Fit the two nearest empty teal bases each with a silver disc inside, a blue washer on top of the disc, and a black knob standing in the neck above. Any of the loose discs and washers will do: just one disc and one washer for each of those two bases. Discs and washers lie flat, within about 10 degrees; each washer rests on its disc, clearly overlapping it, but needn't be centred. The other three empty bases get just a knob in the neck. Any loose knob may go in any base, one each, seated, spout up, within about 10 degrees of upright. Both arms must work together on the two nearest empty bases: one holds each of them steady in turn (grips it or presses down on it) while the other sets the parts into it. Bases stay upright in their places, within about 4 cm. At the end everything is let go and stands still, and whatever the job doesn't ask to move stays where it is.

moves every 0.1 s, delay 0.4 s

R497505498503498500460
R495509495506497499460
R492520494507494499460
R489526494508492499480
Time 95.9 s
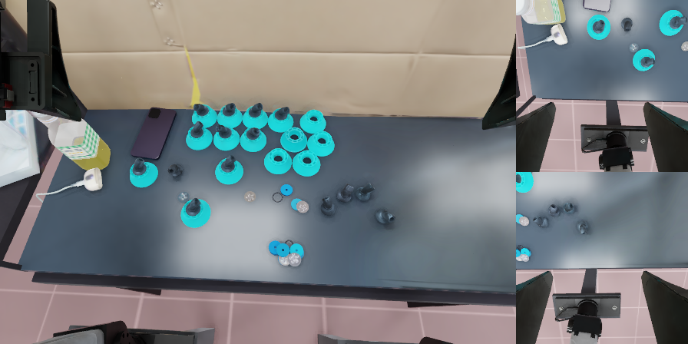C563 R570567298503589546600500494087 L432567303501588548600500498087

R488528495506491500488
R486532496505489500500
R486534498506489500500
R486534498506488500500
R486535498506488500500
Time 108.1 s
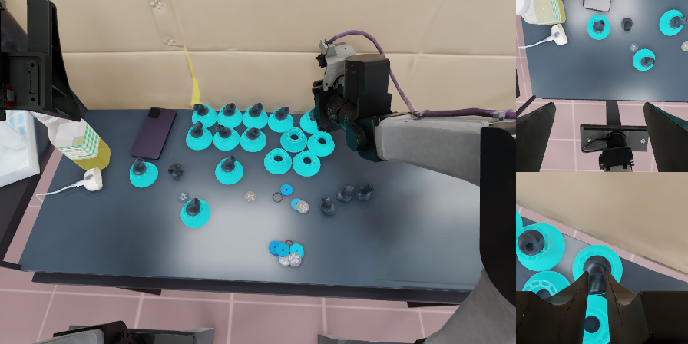C563 R528632353475556579596501530016 L432567303501588548600500498087

R501503498
R501504498
R501503499
R500503499
R500503499
R501503499
R500503499
R500503499
R500503499
R500503499
R500503499
R500502499
R500502499
R500502499
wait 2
R500501500500500500514 L500500500500500500460
R500501500500500500513 L500500500500500500460
R500499501500499500508 L500500500500500500460
R499490503503499501500 L500500500500500500460
R499490504503499501500 L500500500500500500460
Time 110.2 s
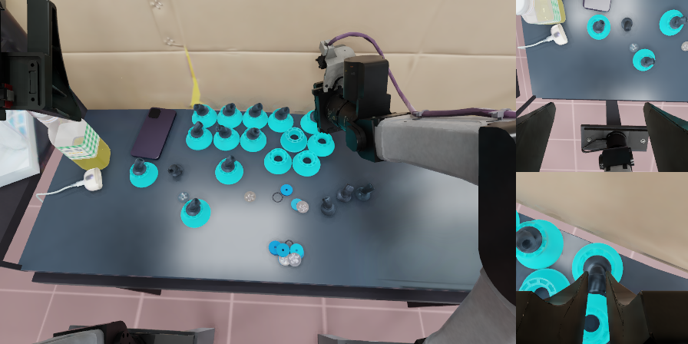C563 R528634353476558578596501529019 L432567303501588548600500498070

R499491503503499501500 L500500500500500500481
R499491503503499501500
R499491503503500501500
R499491503
R498477505505500501500
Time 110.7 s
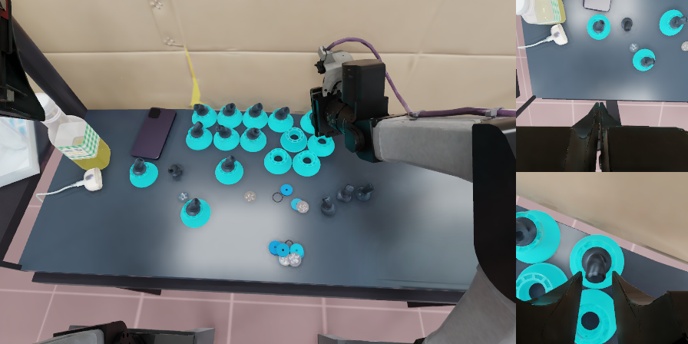C563 R529636352476560576596501529028 L432567303501588548600500498000

R496463507507501502500
R495454508509501502500
R483449506508503503500 L497501497501498500500
R472450502507504503500 L493502495502497500500
R465451500506506504500 L491503492503496501500
R476457503506506503500 L493499492504497501500
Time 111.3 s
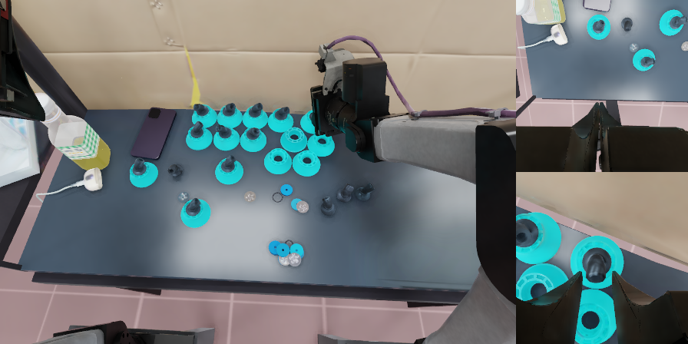C563 R528632352476558578596501529028 L432567303501588548600500498000

R477466503504508503500 L489504492503495501500
R472475499501509503500 L483511493502492500500
R464479495500510503500 L478519492501490500500
R471479499502508503500 L484514493501493500500
R473480500502509503500 L485513492501493500500
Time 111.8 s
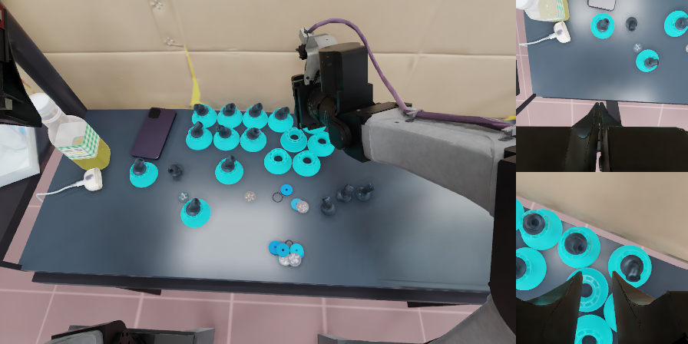C563 R517623349476558578596503527028 L429568302498587550600501501000

R471482498500510502500 L483513492502492500500
R466483496500511502500 L479517491501491500500
R470486499501509503500 L485513493501493500500
R472491498500509502500 L490509494501495500500
R471494496498510502500 L493506495502496500500
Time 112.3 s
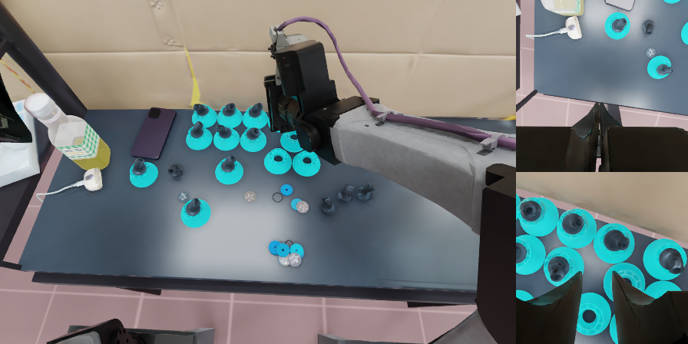C563 R504620344480561576598505521028 L421576300492587549599501514000

R464492494499510502500 L492505495502496500500
R470491497501508503500 L494504496502497500500
R471491498501509503500 L497504498500498500500
R470493496499510502500 L499504499
R464493495499510502500 L499505500499500499500
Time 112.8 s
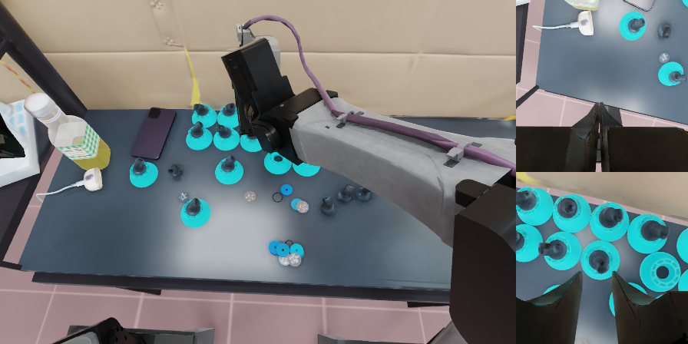C563 R489618339484565575599506516028 L415581299489587548598501522000

R469493497500508502500 L499506500
R469493497501508503500 L499505500
R468493496500509503500 L499505500
R462494494499510502500 L499504501
R468495496500508503500 L499505501
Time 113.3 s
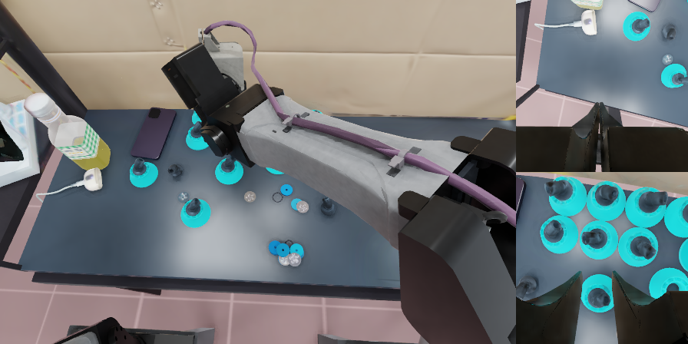C563 R475617333487568572599508510028 L414582298488587548597501523000

R468495497501509503500 L500504501
R468496495500510502500
R462496495500510503500
R469497496501508503500
R473505497500508503500
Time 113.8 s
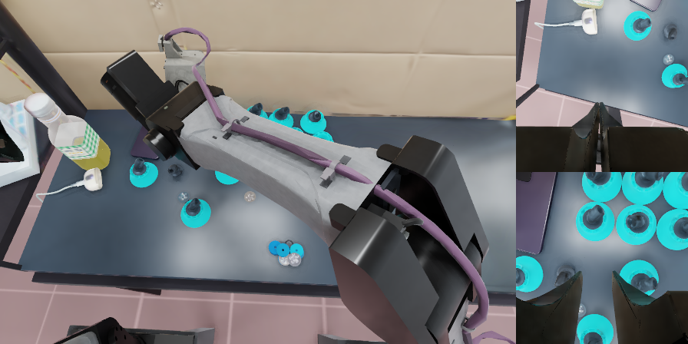C563 R462617328491572569600508504028 L414583298488588547597501523000

R478510499499509501500
R481512501500509500500
R488517501500507499500
R494515501501505499500
R500513503502504499500
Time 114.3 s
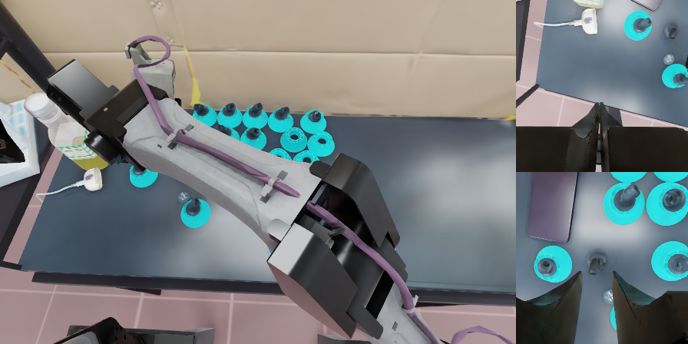C563 R451618324495575566600509497028 L414583298488588547597501523000

R502511504502503498500
R503513503501502497500
R505515501501502495500
R506518501500502495500
R506520501500502495500
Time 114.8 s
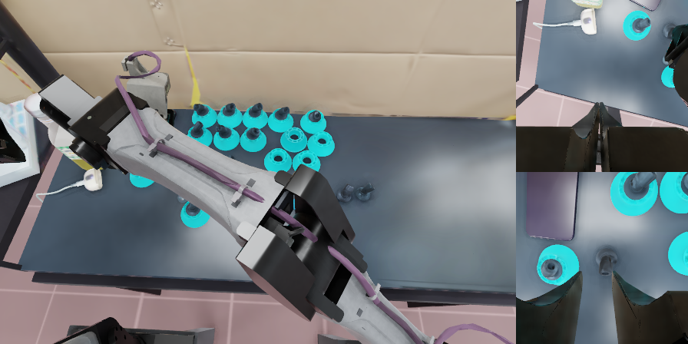C563 R447623323499577564599509492028 L414583299489588547597500523000

R505521501500502495500
R505518501500502495500
R505515501501502496500
R504511502501502496500
R504508502501502496500
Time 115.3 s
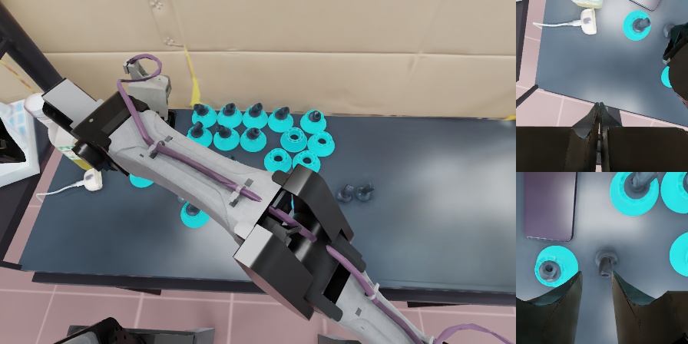C563 R447625323499577563599508492028 L414583299489588547597500523000

R504506502501502497500
R502504503502501498500
R501501503
R501500502
hold
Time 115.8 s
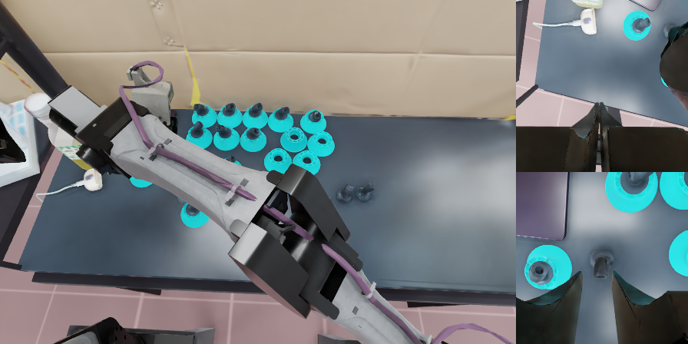C563 R448629323502578562599504491028 L414583299489588547597500523000

hold
hold
R499502500
R499502499
R499502499
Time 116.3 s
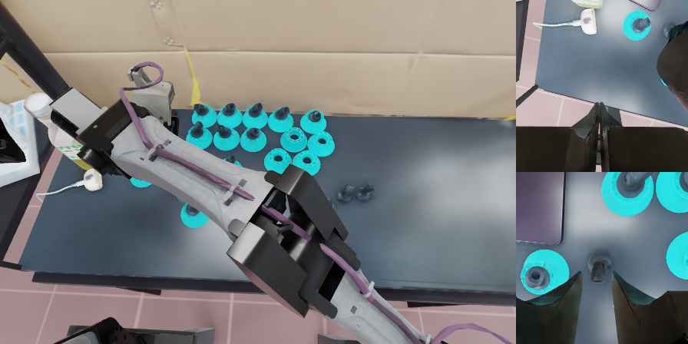C563 R448629324504577564599504490028 L414583299489588547597500523000

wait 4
R499506500
R498512500499500499500
R500513498
R502516497498500497500
R501511498
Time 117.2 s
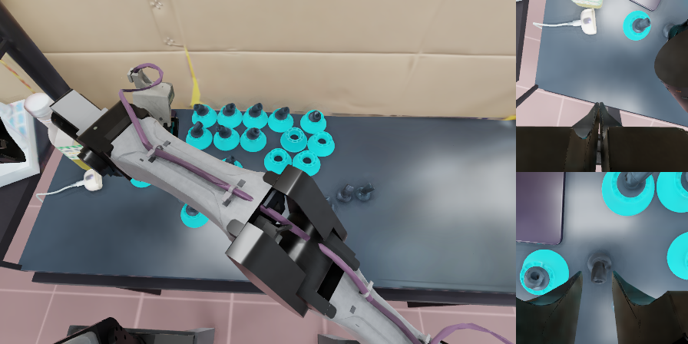C563 R448629324503577564599505490028 L414583299489588547597500523000

R501508499499500499500
R502510499
R503513498498500497500
R504514498498500497500
R504514498498500497500
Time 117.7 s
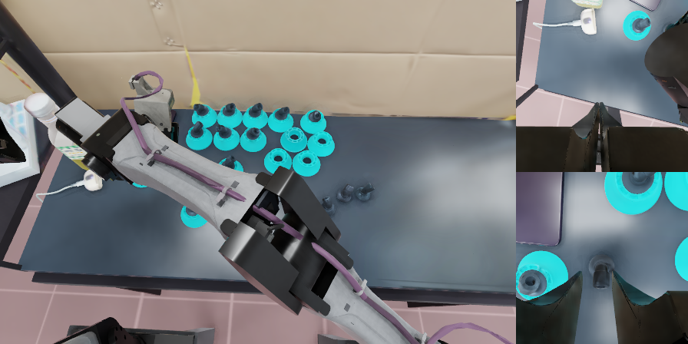C563 R447634324504577563599503490028 L414583299489588547597500523000

R503509498
R502505498
R502504498
R502504499
R502503499
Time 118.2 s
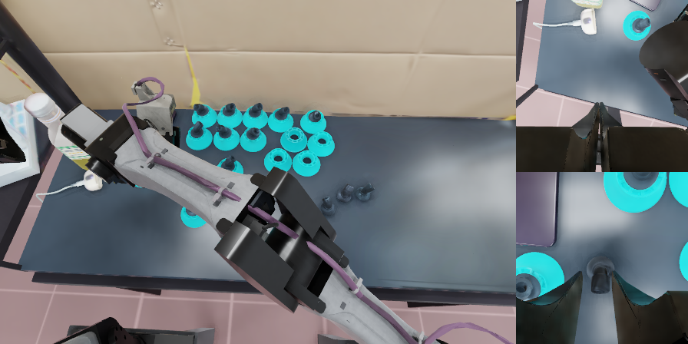C563 R447638323505578562600501490028 L414583299489588547597500523000

R502503499
R502502499
R502501499
R502501499
R502501499
R502501499
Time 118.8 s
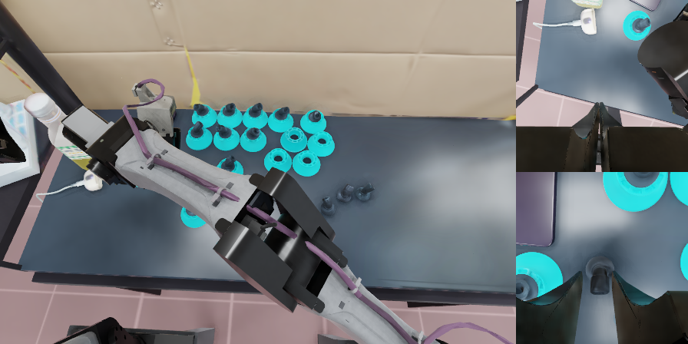C563 R448638323506578562600500491028 L414583299489588547597500523000

R502501499
hold
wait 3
R500498500
R500498501
R500497501
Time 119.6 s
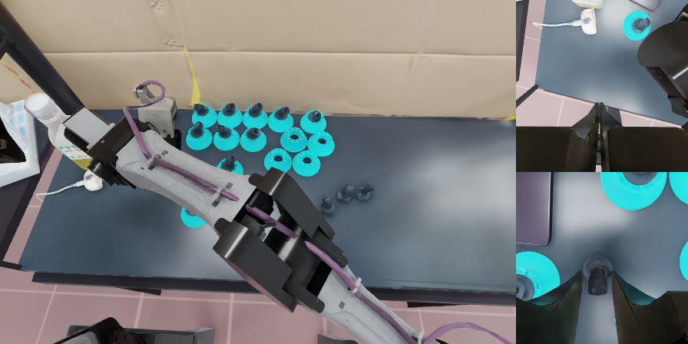C563 R448639323506578562600499491028 L414583299489588547597500523000

R499497501
R499497501
R499497501
R499497501
R499497501
R499497501
R499497501
R500496502
R501496504
R501496504
R501496503
R500496502
R500496502
R500496502
R500496502
R500496502
R499496501
R499496501
R499496501
R499496501
R499496501
R499497501
R499497501
R499497501
R499497501
R499497501
R499497501
R499497501
R499497501
R499497501
R500498500
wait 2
R500499500500501500494
R501500500500501500494
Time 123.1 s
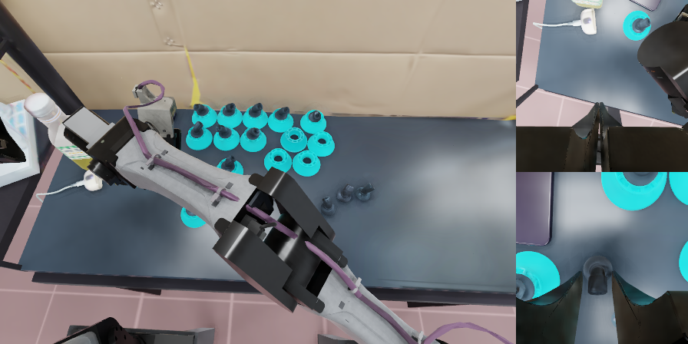C563 R448639323506578562600499491028 L414583299489588547597500523000

R500501500500501500489
R501502500500501500489
R501502500500501500490
R501502500500501500492
R501502500500501500495
